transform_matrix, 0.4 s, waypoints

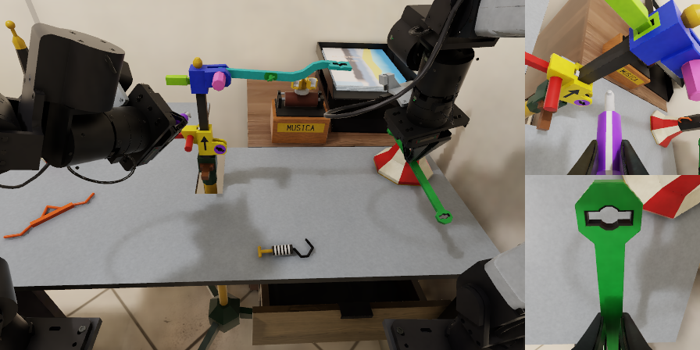R 264 -283 140, 18 -15 -97, 20 -96 19, 11. L 245 108 203, 82 -39 -42, 5 -68 73, 14. Camera -166 -14 465, 75 -2 -66, -1 -100 3
right matrix: 0.964 0.199 0.175 0.264 0.226 -0.962 -0.154 -0.283 0.138 0.188 -0.972 0.140; gripper: 0.011
left matrix: 0.571 0.053 0.819 0.245 0.621 -0.681 -0.388 0.108 0.538 0.730 -0.422 0.203; gripper: 0.014

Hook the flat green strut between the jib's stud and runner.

right matrix: 0.858 0.338 0.388 0.246 0.459 -0.842 -0.282 -0.301 0.231 0.420 -0.878 0.191; gripper: 0.000
left matrix: 0.623 0.015 0.782 0.242 0.575 -0.686 -0.446 0.099 0.530 0.728 -0.436 0.208; gripper: 0.000
